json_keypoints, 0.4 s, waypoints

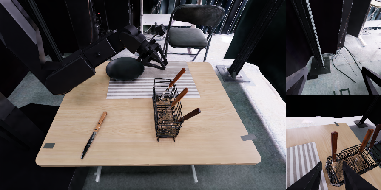R 163 -719 199, -28 -83 -49, -96 23 16, 37. L 554 223 186, 94 -1 -35, -1 -100 2, 99. Base. Camera -302 -690 534, 67 7 -74, 12 -99 2
{"right": {"points": [196.6, -620.1, 257.2, 189.9, -725.7, 194.0, 135.4, -712.6, 203.3]}, "left": {"points": [441.5, 224.8, 227.4, 553.6, 163.4, 186.9, 554.4, 282.7, 184.2]}, "base": [0.0, 0.0, 0.000]}

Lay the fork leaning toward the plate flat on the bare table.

{"right": {"points": [190.3, -662.4, 266.4, 178.9, -763.5, 196.6, 125.0, -748.3, 206.5]}, "base": [-0.1, -0.1, -0.001]}
